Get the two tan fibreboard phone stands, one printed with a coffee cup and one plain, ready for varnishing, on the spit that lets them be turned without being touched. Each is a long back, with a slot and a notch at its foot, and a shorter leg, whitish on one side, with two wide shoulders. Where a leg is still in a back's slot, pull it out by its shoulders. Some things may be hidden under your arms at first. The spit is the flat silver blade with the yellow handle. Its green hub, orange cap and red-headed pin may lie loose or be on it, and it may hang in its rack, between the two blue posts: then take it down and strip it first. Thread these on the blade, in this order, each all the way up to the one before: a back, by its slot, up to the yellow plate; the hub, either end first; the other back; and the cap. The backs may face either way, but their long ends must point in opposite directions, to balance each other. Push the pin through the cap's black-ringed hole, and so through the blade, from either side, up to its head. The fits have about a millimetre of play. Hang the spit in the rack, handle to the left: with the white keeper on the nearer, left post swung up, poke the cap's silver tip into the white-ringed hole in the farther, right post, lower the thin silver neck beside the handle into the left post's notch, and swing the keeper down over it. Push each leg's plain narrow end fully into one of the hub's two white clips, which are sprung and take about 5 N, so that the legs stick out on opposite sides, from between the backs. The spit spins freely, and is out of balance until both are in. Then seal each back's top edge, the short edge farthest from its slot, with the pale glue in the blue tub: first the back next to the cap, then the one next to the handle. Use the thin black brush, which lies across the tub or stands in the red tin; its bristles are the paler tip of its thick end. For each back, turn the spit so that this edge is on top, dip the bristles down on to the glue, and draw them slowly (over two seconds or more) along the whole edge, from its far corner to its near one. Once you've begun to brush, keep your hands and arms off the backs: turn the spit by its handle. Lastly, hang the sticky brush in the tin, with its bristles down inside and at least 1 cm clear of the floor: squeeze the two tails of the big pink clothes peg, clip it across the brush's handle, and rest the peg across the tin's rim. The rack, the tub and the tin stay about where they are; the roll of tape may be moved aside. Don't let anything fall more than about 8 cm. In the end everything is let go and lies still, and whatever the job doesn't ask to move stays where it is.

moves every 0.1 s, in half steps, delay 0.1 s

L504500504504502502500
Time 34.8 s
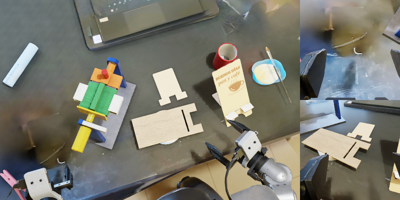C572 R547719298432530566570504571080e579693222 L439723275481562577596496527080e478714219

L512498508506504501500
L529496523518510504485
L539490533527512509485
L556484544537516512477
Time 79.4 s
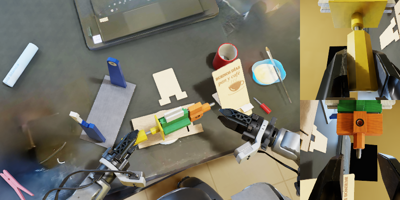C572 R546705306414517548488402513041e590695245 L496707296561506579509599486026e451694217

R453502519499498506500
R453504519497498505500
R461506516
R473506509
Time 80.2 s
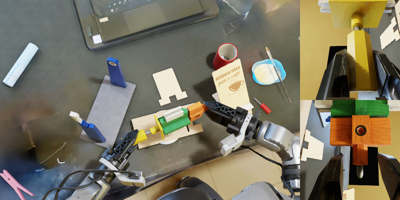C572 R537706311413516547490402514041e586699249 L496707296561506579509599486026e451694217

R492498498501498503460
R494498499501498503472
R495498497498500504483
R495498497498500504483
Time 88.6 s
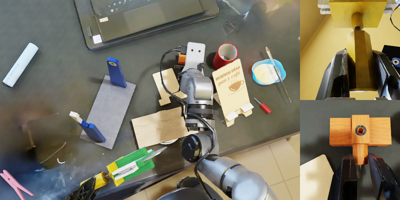C572 R534739351506582557599501487018e533696283 L476682268550450571534586538026e450679198

R484496514509494496490 L494506499
R486494515509494496490 L496508500
R482492513508492497490 L496506500e504506496
R484490514508494497490 L496508500
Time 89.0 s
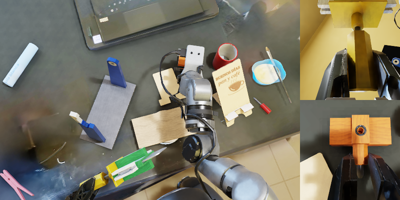C572 R534742351507582558599502486018e534696283 L476682268550449571534586538026e450679198

R486496511506494496490 L496508500
R485498508504492496490 L496506500
R484496505503492495490 L496508500
R484496501501492494490 L496508500
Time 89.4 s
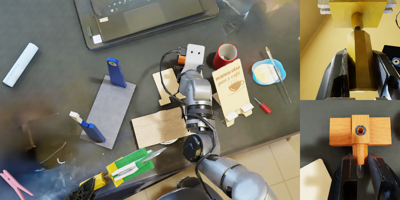C572 R534742353507580560599502485018e534696283 L476682268550450570534586538026e450680198

R485496499500492496526 L496508500
R485496499500492496526 L496508500
R484492501502492496521 L496508500
R482482509504492496500 L496508500
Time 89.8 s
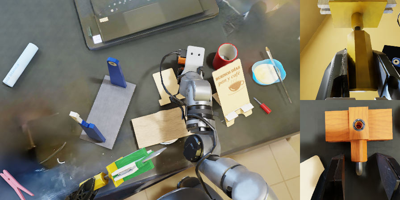C572 R534744352507581558599502485040e534696283 L476682268550450571534586538026e450680198

R482482509504492496500 L496506500
R482484509504492496500 L498504499
R482482509504492496500
R482482509504492496500
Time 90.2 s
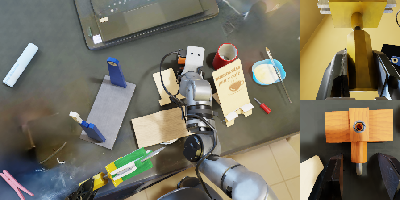C572 R534744352507581558599502485042e534696283 L475683268549450572533587537026e450680198

R482482509504492496500
R482482509504492496500
R482482509506492496500
R482482509506492496500
R482482509504492496500
R482482509504492496500
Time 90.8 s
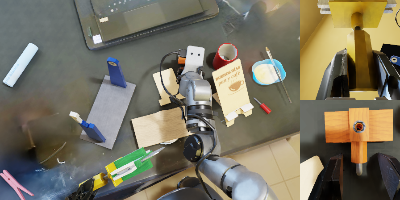C572 R534744352507581558599502485042e534696283 L475683267549451572533587537026e450680197

R483482507504492496500
R482482509506492496500
R482482509506492496500
R482482509506492496500
R482482509504492496500
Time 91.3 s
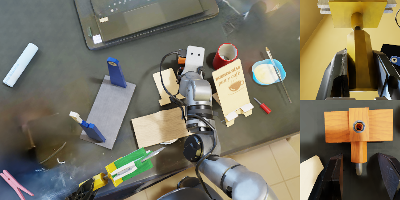C572 R534744352507581558599502485042e534696283 L475683267549451572533587537026e450680197

R482482509504492496500
R482482509504492496500
R482482509504490496500
R482482509504490496500
R485484508506492496500
R488484510506494496500
R490484511506496496500
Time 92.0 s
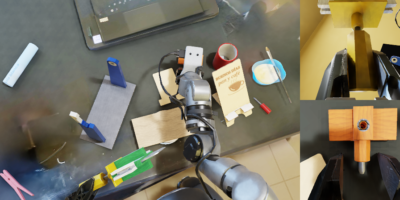C572 R533744351506582557599501487042e534696283 L475683267549451572533587537026e450680197

R491484509506496496500
R491484509506496496500
R491484509506496496500
R493484510504496496500
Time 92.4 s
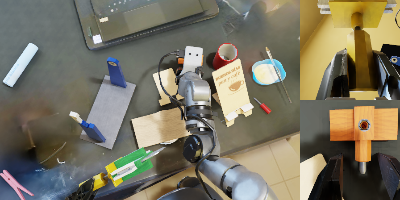C572 R533744351506581558599502487042e534696283 L475683267549451572533587537026e450680197

R493484510504496496500
R493484510504496496500
R490484511506494496500
R490484511506494496500
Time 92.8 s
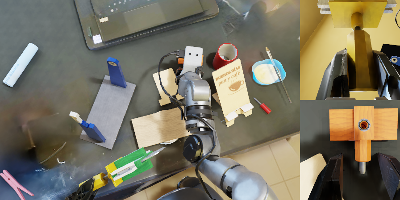C572 R533744351506581558599501487042e534696283 L475683267549451572533587537026e450680197

R490480506506496496500
R492476503506496496500
R493460492506496496500
R492448485506496496500
R486436479510490498500
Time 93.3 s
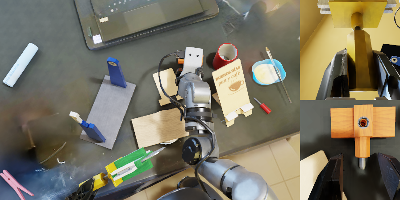C572 R532741349506581558599502487042e533698280 L475683267549451572533587537026e450680197

R482432482513488500500
R466434492517478506500
R451436500521468513500
R441442502523460516500
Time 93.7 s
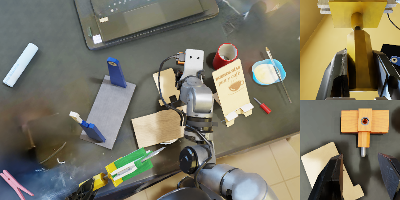C572 R530734346499579562600506493042e532700277 L475683267549451572533587537026e450680197

R435444501524458519500
R432446497525456521505
R435448492525456521505
R440450486524456523500
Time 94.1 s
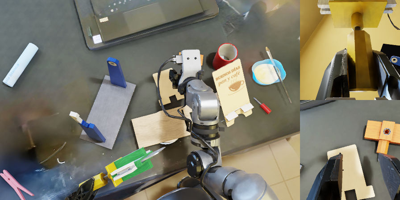C572 R523728345477570567597517515045e537703275 L475683267549451572533587537026e450680197

R442452482524456523500
R449450477526458524500
R453450474525458526500
R456448467525458526505
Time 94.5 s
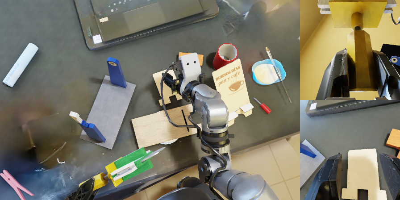C572 R517722341451556566587528541046e545707272 L475683267549451572533587537026e450680197

R460446464525456526505
R462446459524456523500
R466444456524456523500
R467444450524456523500
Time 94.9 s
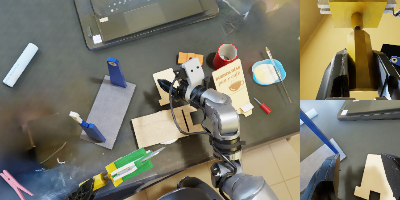C572 R513716336432543559573532560051e551709270 L475683267549451572533587537026e450680197

R471444447524458523500e521506484
R471444445525458521505e519504485
R476446445523458521505
R482450442523458521500
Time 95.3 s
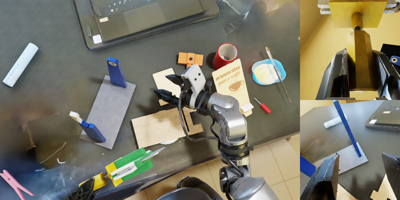C572 R509708326413525543549532581055e557710267 L475683267549451572533587537026e450680197

R482450437522458522500
R488450436521460524500
R492450436522460522500
R499452435522460522505
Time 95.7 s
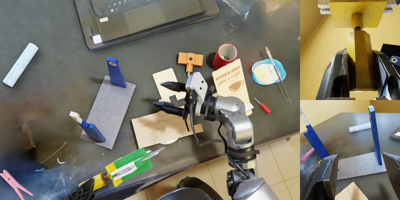C572 R508702318404511525527528592055e560710265 L475683267549451572533587537026e450680197

R502454434522460522505
R507454432522460522500
R509456433522460522500
R510456431525462521500
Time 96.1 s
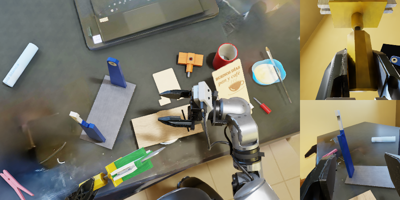C572 R508694307400496503502519598060e563710263 L475683267549451572533587537026e450680197

R508456430525462521500
R504452428525464521505e529492501
R501448427526462520505e530490506
R495444421528462521505
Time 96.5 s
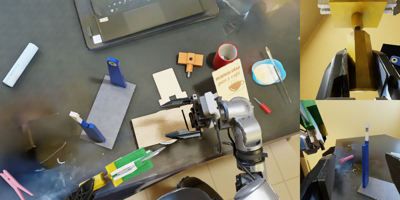C572 R510686294404485477476502597064e566709263 L475683267549451572533587537026e450680197

R488440420526462524500
R488444425526466520500
R488448429522468518500e509490522
R492464449515478510500e520486519
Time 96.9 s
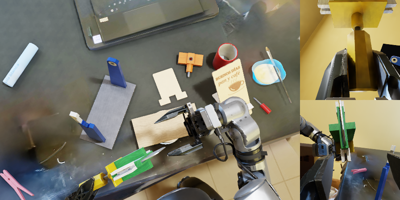C572 R508676282413479456459485590066e567708266 L475683267549451572533587537026e450680197

R496476464510484507500
R496486480504492506500
R498494490503496504500
R498498495
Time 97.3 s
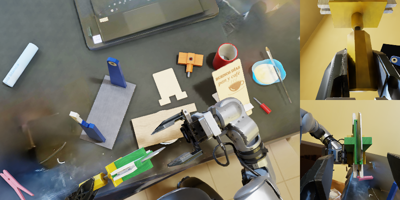C572 R508673278416479450454481586066e569707268 L475683267549451572533587537026e450680197

hold
hold
R494498495
R490496493
R472494484
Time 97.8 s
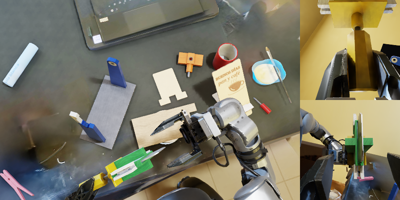C572 R507673278417478449453480586066e568707268 L475683267549451572533587537026e450680197

R455494478
R449494472500500500500
R451496473
R462496479e488500505
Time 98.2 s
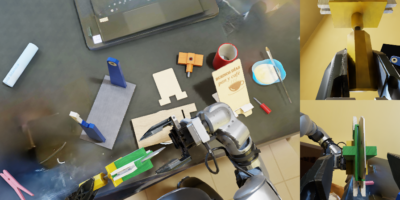C572 R501671274417477449453480586066e565707269 L475683267549451572533587537026e450680197

R469496482e494498508
R479498487
R487496489
R494498495
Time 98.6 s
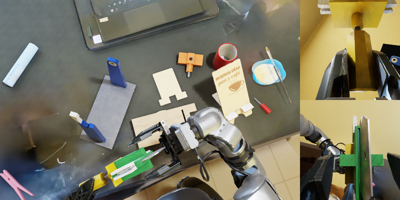C572 R496671272416478450453480586066e563707270 L475683267549451572533587537026e450680197

R497500496
R498500499500500500460
R498500499500500500460
R498500499500502500460
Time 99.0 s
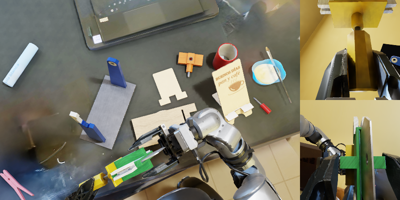C572 R496671271417478449453480586049e563707270 L475683267549451572533587537026e450680197

R498500499500500500460
R498500499500500500460
R498502499500500500460
R500500500
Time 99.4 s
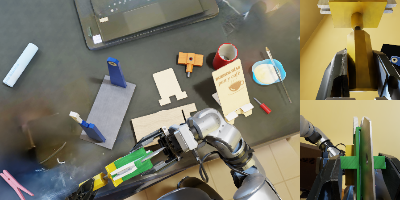C572 R496671271416478450453480586044e563707270 L475683267549451572533587537026e450680197

R502498501
R508496502
R512494504
R515490505
R517490506
R519490507
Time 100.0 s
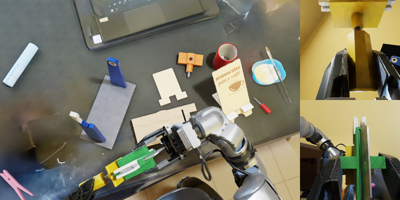C572 R498670272416478450453481586044e564707270 L475683267549451572533587537026e450680197

R519490507
R521488508
R524486510
R528484512e526486511
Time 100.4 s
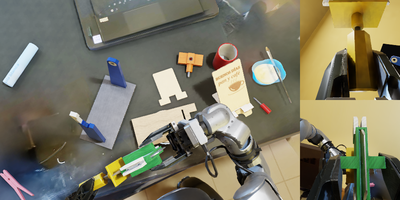C572 R501668274416478450453480586044e567706272 L475683267549451572533587537026e450680197

R532482512e530484513
R533480514
R535478515
R535480515
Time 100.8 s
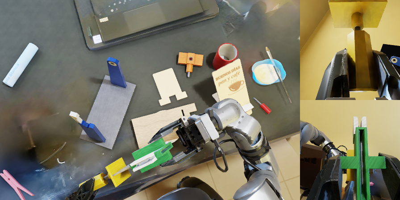C572 R506665275417478450453480586044e571703273 L475683267549451571533587537026e450680197

R535480515
R534480517
R536480518
R534482517
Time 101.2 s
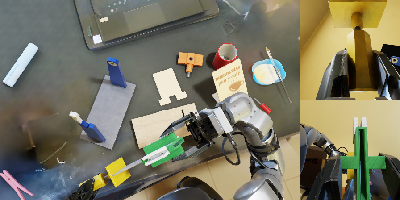C572 R512661278417478449453480586044e574701275 L475683267549450571533587537026e450680197

R532482516
R525486513
R521488511
R518492509
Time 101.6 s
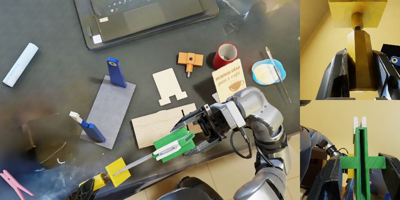C572 R516659279417477449453480586044e576699276 L475683267549450571533587537026e450680197

R517492511
R517492511
R515492510
R515492510
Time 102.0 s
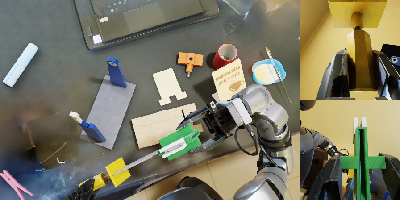C572 R519657280417477449453480586044e578697276 L475683267549450572533587537026e450680197

R512494508e513488500
R507496508e512490499
R504498504
R500498504
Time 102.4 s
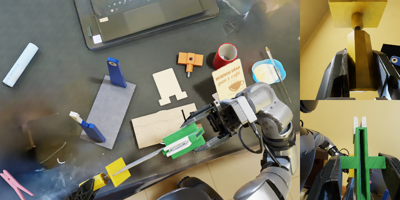C572 R520657281417477449453480586044e579696276 L475683267549451572533587537026e450680197

R500500504
R500500504
R503500504
R502500505
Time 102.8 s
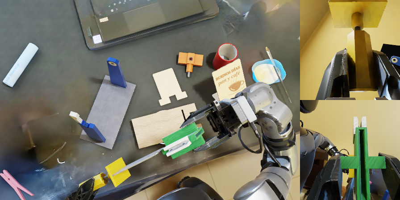C572 R520657281417477449453480586044e579696276 L475683267549451572533587537026e450680197

R502500505
R502498505
R500498504
R500498504
R500500504
R501500503
hold
R503498504
R503498504
R503498504
R503500504
R503500504
R501500503
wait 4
R500502504502502496490 L498502499499500497490
R497506505 L496506498498498495490
R491518509503504490490 L487516496490496484490
R485528513504504487490 L481524493483492476490
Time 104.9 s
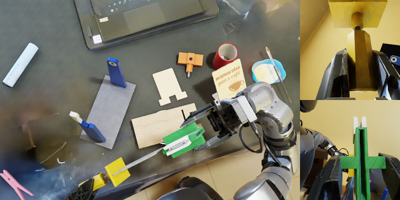C572 R520658281416479450453480586044e580696276 L474684267547451573535587536026e451680197

R479540512505504480490 L474532489479488467490
R474546512505504476490 L474534489478486464490
R468554506507506472490 L473534491476486463490
R463558502508506470490 L477534493474486462490
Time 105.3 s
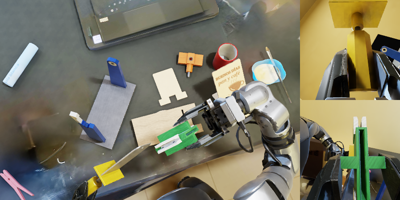C572 R516665283413492452453484587044e580695276 L470690266532454583549583528026e452680195

R460562496510506471490 L479534494472486462490
R458564490508506470490 L479534492471484463490
R460564487510504471490 L479532489471486463490
R462564486510504471490 L475532487471486463490
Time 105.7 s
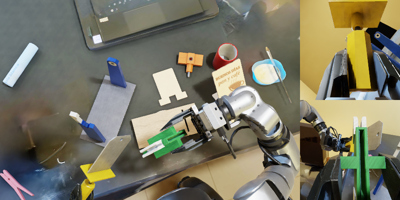C572 R509675282411509455454488588044e580694277 L465696264514463592563575520026e453679193

R466564487509506473490 L471534486472486462490
R468562488509506473490e502488510 L469538482473486460490
R473562491509506473490e501486512 L465542480473486460490
R475560492509504473490 L462546479472486462490
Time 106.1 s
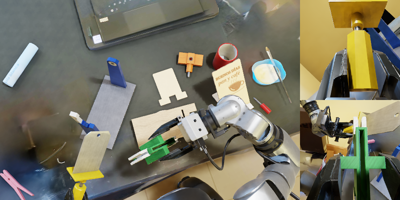C572 R504686280413525458455491589044e580693279 L459702262498476597577562516026e453677192

R476560495508504475490 L459550479472486462490
R477562497508504475490 L457552483472486462490
R477566497507506472490 L458554490470488461490
R477566497507506472490 L461556498470488461490
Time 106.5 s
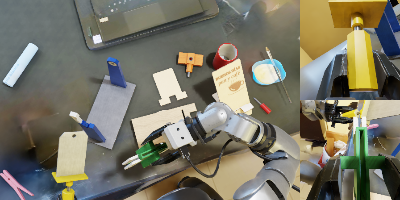C572 R500696279417540462456494590044e578692281 L452710260486494599587546515026e452677192

R476566495509504473490 L464558509470490461490
R477568493510504471490 L465560516470490461490
R476570495510506471490 L468562529470492461490
R478574496510506471490 L469566536470490462490
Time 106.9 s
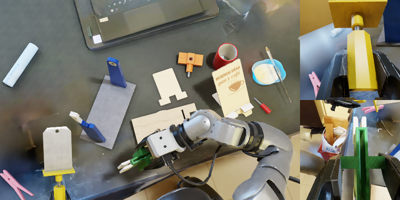C572 R496707277424555465457497590044e572693285 L445719263481513597595528514026e451677195

R479574496510506471490 L474566543468490462490
R479572498510506471490 L479564546469490460490
R480570499509506473490 L485562544470492462490
R484564501510506476490 L491556540473494469490
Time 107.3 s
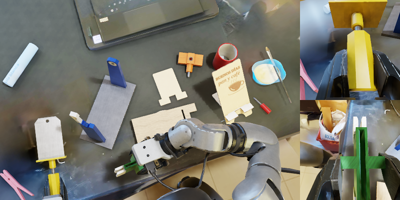C572 R492718276432566469459500591044e566694287 L440728271480531593598512517026e450679198

R491544504508504484490 L496540525481498479490
R494536504506502492490 L496536512487498489490
R495530506506500496490 L499530506494500495490
R492526503 L500526509497502496490
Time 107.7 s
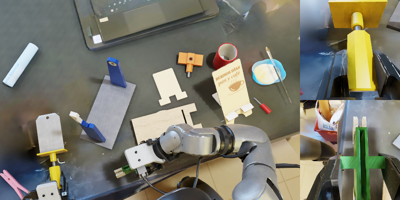C572 R491728276439574473461501592044e562696287 L439736275482544588598501520026e450683201

R492516503 L499516506
R493512501 L498514504e507518499
R493510501 L500512504
R493512501 L499510506
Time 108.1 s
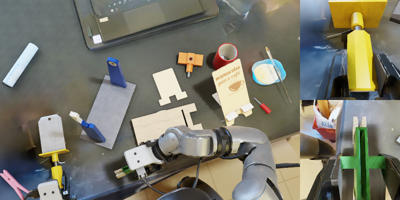C572 R491731276439575473461501592044e562696286 L439740275482546587598499520026e450686202

R492512503 L496506507
R493508501 L499504506
R493506501 L499500506
R493504501 L500502504
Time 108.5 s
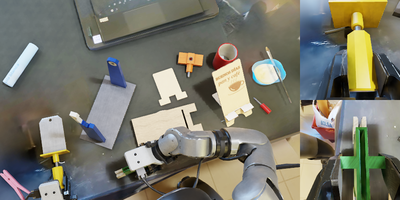C572 R491733276439574473461501592044e563697285 L439743276482546587598499521026e452689202

R495504502 L502502505
R497504501 L503500504
R499504502 L503500504
L504500502
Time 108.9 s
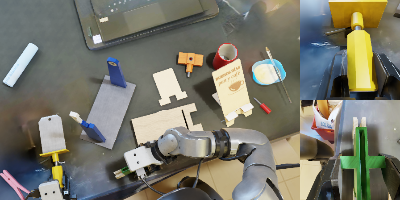C572 R490733276438574473460500592044e562697285 L439743276482544588598499521026e452689203

L504500502
L504500502
L504500502
L504500502
L504500502
L504500502
L504500502
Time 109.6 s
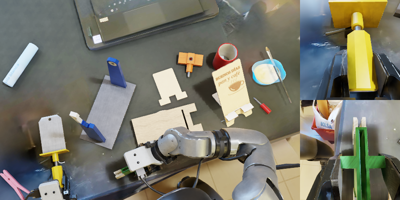C572 R490733276438574473460500592044e563697285 L439743276482544588598500520026e452689203

L504500502
hold
hold
R499502502501502498529 L502500501498500499526
